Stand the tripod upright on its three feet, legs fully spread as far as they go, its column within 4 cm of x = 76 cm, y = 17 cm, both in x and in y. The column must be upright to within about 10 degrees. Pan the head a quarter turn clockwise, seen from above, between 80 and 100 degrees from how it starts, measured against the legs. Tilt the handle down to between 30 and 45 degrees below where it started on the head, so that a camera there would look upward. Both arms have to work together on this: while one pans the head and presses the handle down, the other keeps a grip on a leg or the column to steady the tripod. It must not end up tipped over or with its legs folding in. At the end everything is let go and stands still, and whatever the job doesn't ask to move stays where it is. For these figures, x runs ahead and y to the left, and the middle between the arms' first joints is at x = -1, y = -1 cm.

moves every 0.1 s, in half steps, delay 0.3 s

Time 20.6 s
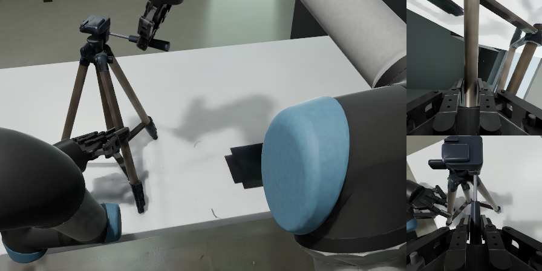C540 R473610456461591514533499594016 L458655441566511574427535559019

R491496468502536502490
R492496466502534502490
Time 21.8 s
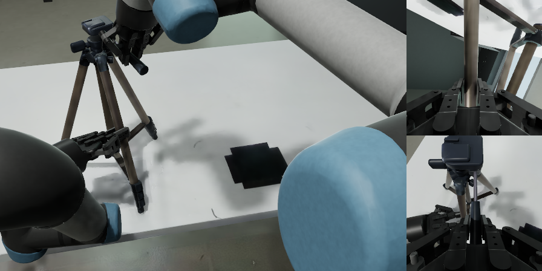C540 R466610441478591536584500554016 L458655441566511574427535559019

R475498478502536500490
R473500479502536500490
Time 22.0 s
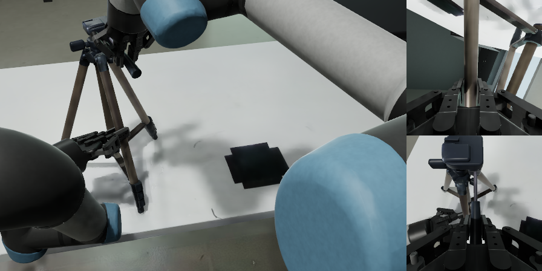C540 R465610439482591538590499544016 L458655441566511574427535559019

R472504483500534502490
R472508485500534502490
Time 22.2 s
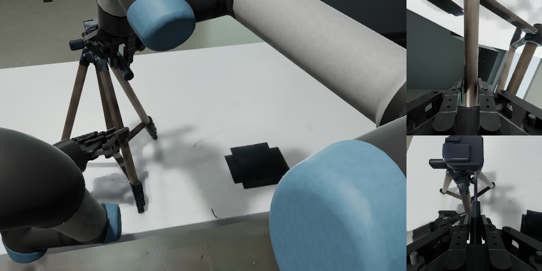C540 R462610437486590540594499534016 L458655441566511574427535559019

R474512487500532502490
R473516489500532500490
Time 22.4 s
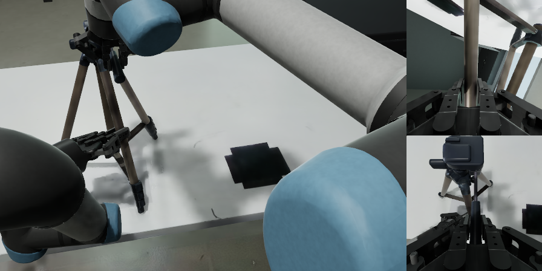C540 R460610436490590542597499523016 L458655441566511574427535559019

R473520491498530500490
R473522493498530500490
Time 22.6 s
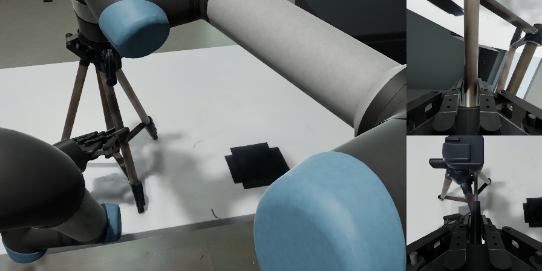C540 R458610435494590543599500513016 L458655441566511574427535559019

R474524498500528500490
R478526500500528500490
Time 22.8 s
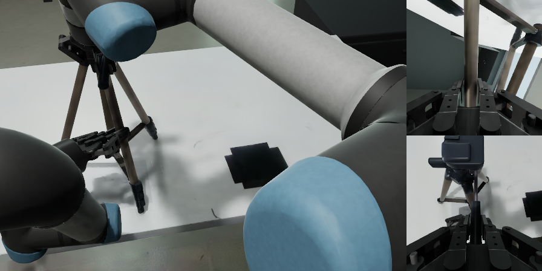C540 R456612434498590543600500504016 L458655441566511574427535559019

R486520500500518500490
R488518500498516500490
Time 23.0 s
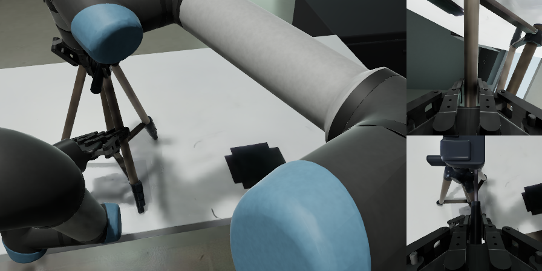C540 R453613434502590543600500495016 L458655441566511574427535559019

R489518502498512500490
R487522504498514500490
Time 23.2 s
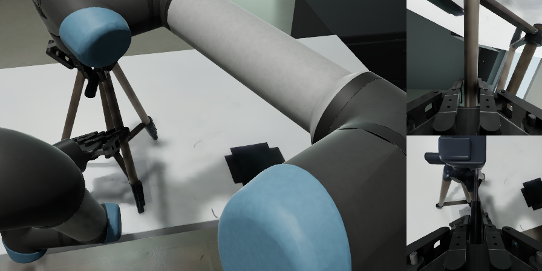C540 R452615434505590543599500487016 L458655441566511574427535559019

R491520505500510500490
R493520505500510500490
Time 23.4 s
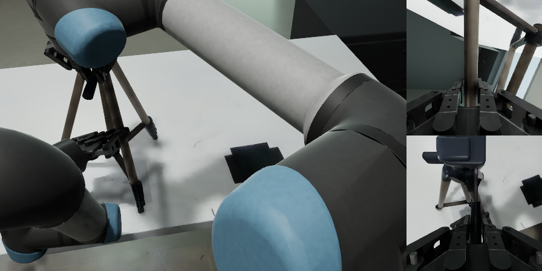C540 R451616434507590543599500483016 L458655441566511574427535559019

R495518505500508500490
R497518506500506500490
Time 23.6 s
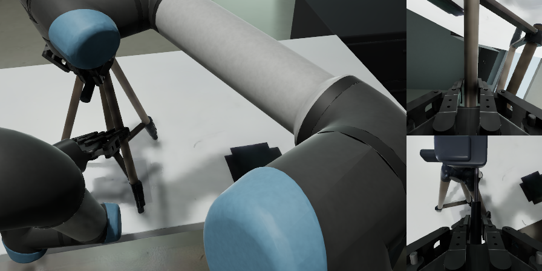C540 R450618435508590542598500480016 L458655441566511574427535559019

R499516504
R499514504
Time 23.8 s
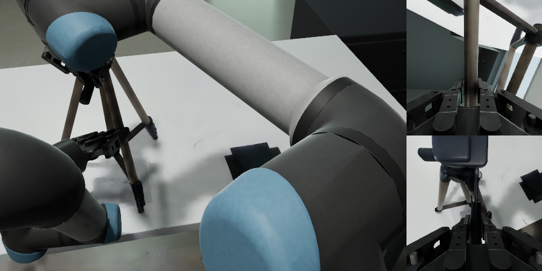C540 R450619435509590542597500477016 L458655441566511574427535559019

R501514506
R501516506
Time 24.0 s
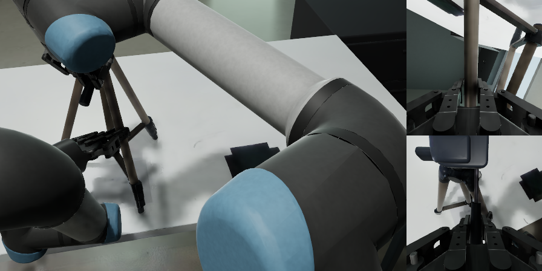C540 R449620436510590542597501476016 L458655441566511574427535559019

R501516506
R501514504
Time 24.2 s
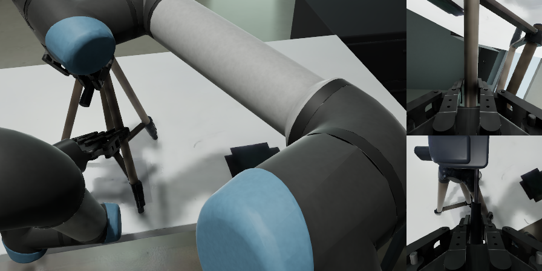C540 R449621436510590543597501476016 L458655441566511574427535559019

R503512505
R503512505
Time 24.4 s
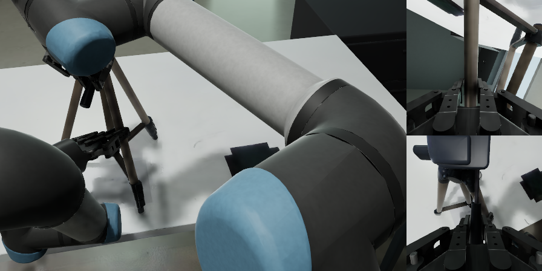C540 R449621437510590543597501476016 L458655441566511574427535559019

R503514505
R503514505
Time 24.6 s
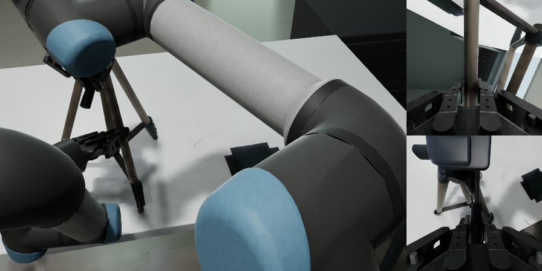C540 R449622437510590543597501476016 L458655441566511574427535559019

R503512505
R503512505
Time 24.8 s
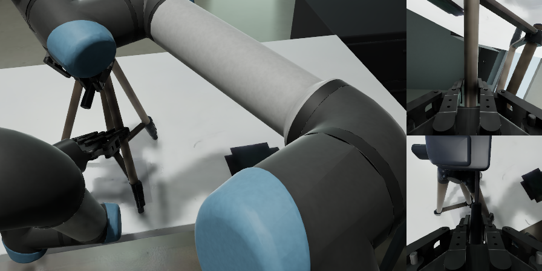C540 R449622437510590543597501476016 L458655441566511574427535559019

R503514507
R503514507
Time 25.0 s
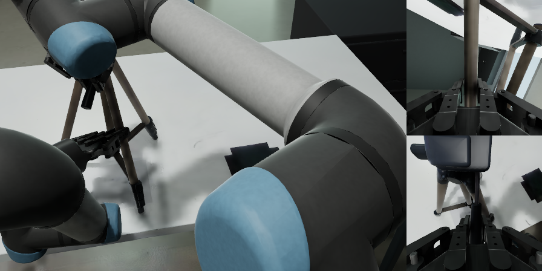C540 R449623437510590543597501476016 L458655441566511574427535559019

R503512507
R503512505
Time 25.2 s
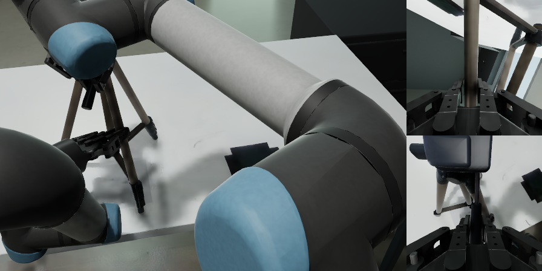C540 R449623438510590543597501476016 L458655441566511574427535559019

R503512505
R503512505
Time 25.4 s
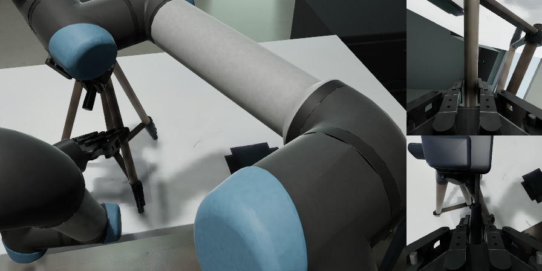C540 R450624438510590543597501476016 L458655441566511574427535559019

R503510505
R504510503
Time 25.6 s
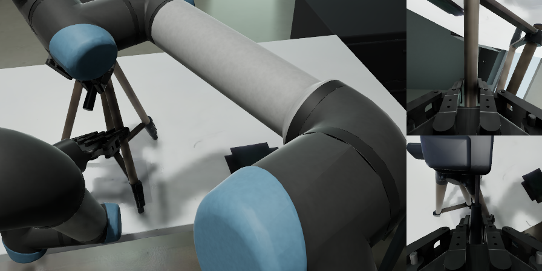C540 R450624438510590543597501476016 L458655441566511574427535559019

R504508503
R502508502
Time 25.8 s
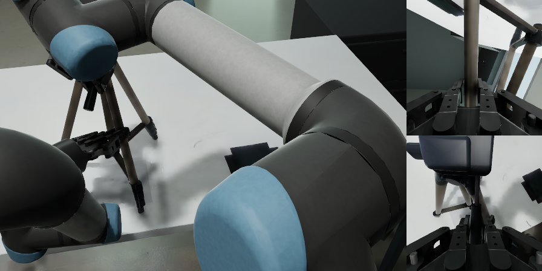C540 R450624439510590543597501476016 L458655441566511574427535559019

R502506500
R502506500
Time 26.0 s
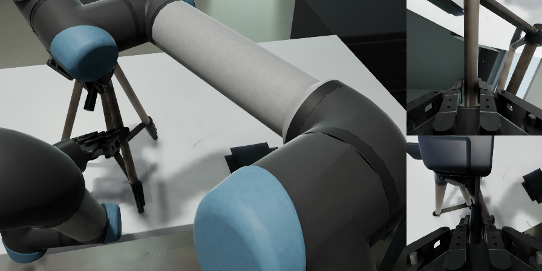C540 R450625439510590543597501476016 L458655441566511574427535559019

R502504500
R502504500
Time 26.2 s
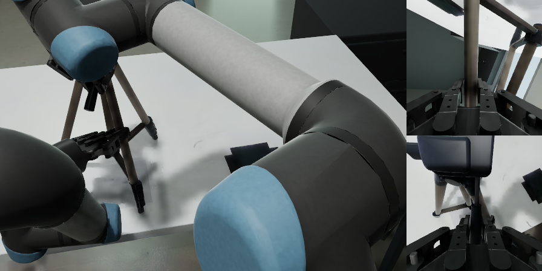C540 R450625439510590542597501476016 L458655441566511574427535559019

R502504500
hold
R502504498
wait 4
R500502498498500500540 L500502500500500500540
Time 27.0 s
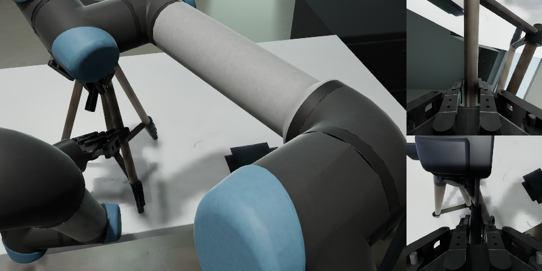C540 R450625439510590543597501476016 L458655441566511574427535559019

R500502498498500500540 L500502500500500500540
R500502498498500500540 L500502500500500500540
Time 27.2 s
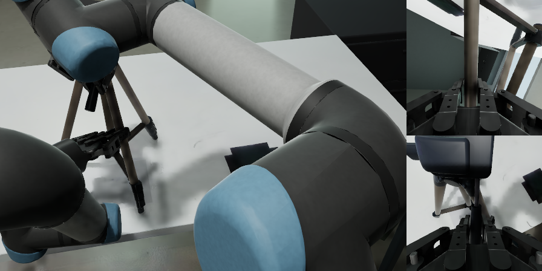C540 R450625439510590543597501476016 L458655441566511574427535559019

R500500500500500500540 L500500500502500500540
R500498500500500500540 L500498500502500500540
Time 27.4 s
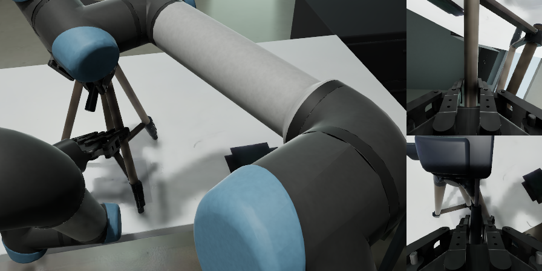C540 R450625439510590542597501476027 L458655441566511574427535559030

R500498500500500500533 L500498500502500500531
R500498500500500500520 L500496500500500500519
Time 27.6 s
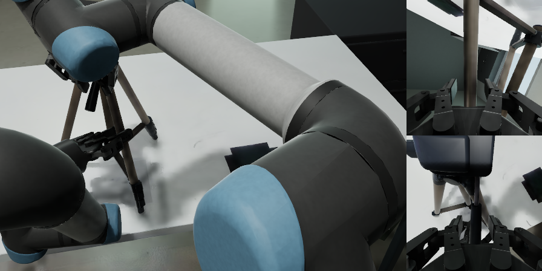C540 R450626439510590542597500476052 L458655441566511574427535559054

R500496502502500500507 L500496500500500500507
hold
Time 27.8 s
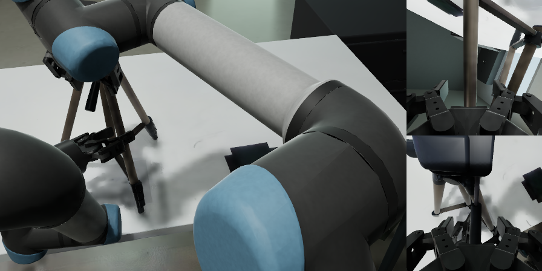C540 R450626439510590541597500476078 L458656441566511574427535559078

L500496500
L500496500
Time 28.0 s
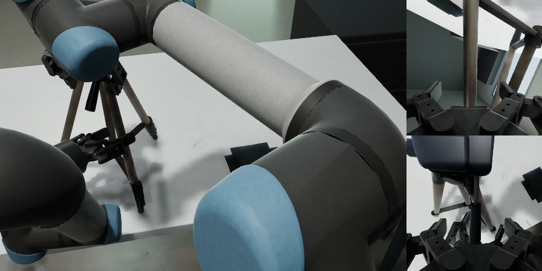C540 R450626439510590542597500476085 L458656441566512574427535559085

L500496500
hold
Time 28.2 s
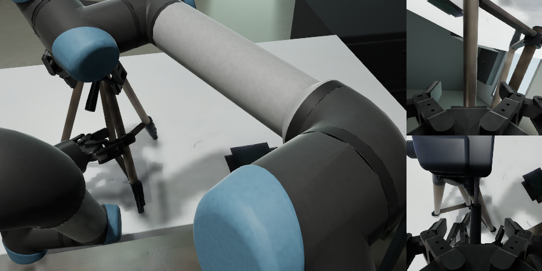C540 R450626439510590542597500476085 L458656441566512574427535559085

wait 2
R499488494 L491496492
R498476489 L485496483
R496470485 L480496476
R496468487 L482496477
R496472487 L481496479
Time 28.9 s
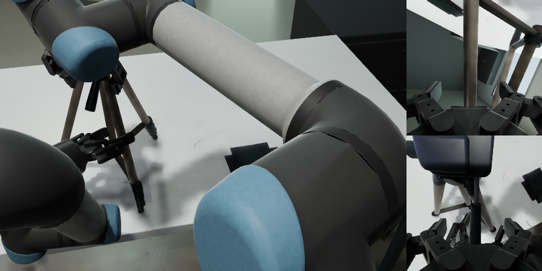C540 R450624438510590542597500476085 L457655440566511574427535559085

R498474489 L485496481
R498472489 L487490484
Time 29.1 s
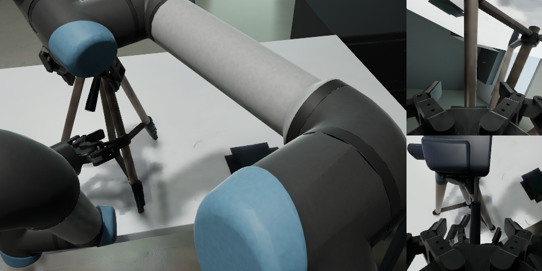C540 R450622437510590542597500476085 L455655438566511574427535559085

R498466488 L489482484
R496462485 L487474484
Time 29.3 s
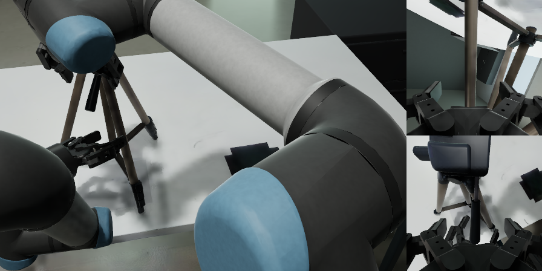C540 R449620436510590542597500476085 L453654436566511574427535559085

R497464483 L487474484
R496464485 L487474484
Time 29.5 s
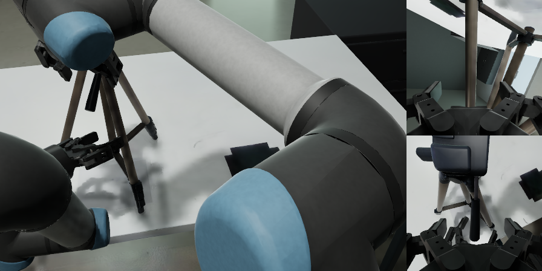C540 R449618435510590542597500476085 L452653435566511574427535559085

R496464485 L488476486
R497474491 L491486490
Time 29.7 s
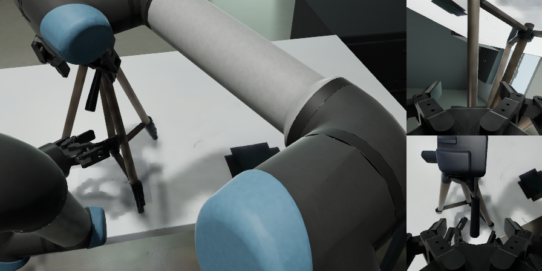C540 R449615434510590542597500476085 L451650433566511574427535559085

R499486496 L497496495
R500494498
